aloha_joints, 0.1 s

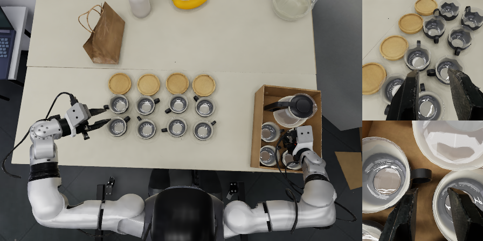R joints -92 -97 144 13 106 -9 26, 246 -375 51, 62 9 -78, 14 -99 0, 26. L joints -53 105 -54 15 -74 2 -74, 274 248 212, 41 -72 -56, -87 -49 1, 26. Camera 142 1 896, 18 2 -98, 3 -100 -1
[-0.926, 1.841, -0.942, 0.262, -1.296, 0.035, -1.290, 0.32, -1.598, -1.698, 2.520, 0.218, 1.849, -0.158, 0.455, 0.32]

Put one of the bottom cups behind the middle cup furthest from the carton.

[-0.926, 1.841, -0.942, 0.262, -1.296, 0.035, -1.290, 0.33, -1.500, -1.672, 2.476, 0.232, 1.886, -0.217, 0.444, 0.33]
